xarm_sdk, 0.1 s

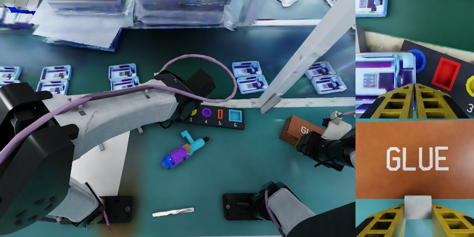R 156 -401 54, 31 -19 -93, -53 -85 -1, 26. L 290 35 74, 45 23 -86, 25 -96 -12, 1. Camera 22 2 590, 41 -1 -91, -2 -100 0
right.set_servo_cartesian([155.9, -401.2, 54.3, -179.7, -21.0, -32.0])
right.set_gripper_position(236)
left.set_servo_cartesian([289.7, 34.9, 74.4, -171.8, -29.6, 10.6])
left.set_gripper_position(13)

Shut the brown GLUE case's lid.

right.set_servo_cartesian([156.2, -404.0, 55.2, -180.1, -21.8, -31.5])
right.set_gripper_position(211)
left.set_servo_cartesian([315.5, 15.0, 74.6, -171.9, -29.6, 5.2])
left.set_gripper_position(0)
